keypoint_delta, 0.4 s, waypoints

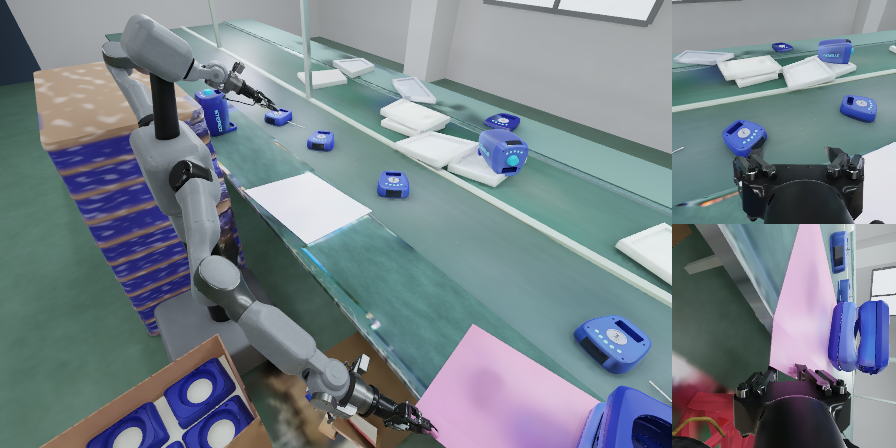R 231 931 326, 85 50 -19, 48 -87 -11, 26. L -284 624 1606, 76 60 26, 33 -1 -94, 88. Camera 936, 0 64 77, 100 0 0

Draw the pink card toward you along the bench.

R500501500513478498488523503
